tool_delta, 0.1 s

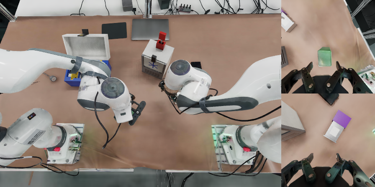R 146 808 249, 2 100 -2, 68 -3 -74, 85. L -96 747 150, 1 100 0, -51 0 -86, 84. Camera 933, -2 95 31, 100 2 0

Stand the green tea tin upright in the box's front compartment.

R532515508502499529499 L502496498499499501501
